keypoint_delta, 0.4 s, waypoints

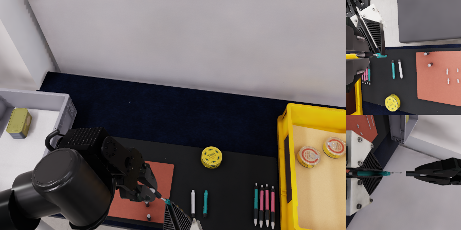R -3 785 236, -33 5 94, 87 -36 33, 10. L -47 694 246, 39 92 -1, 17 -6 98, 12. Camera 1001, 0 83 55, 100 0 0

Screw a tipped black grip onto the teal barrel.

R500501500510495504493503497 L508518500498501488502499512
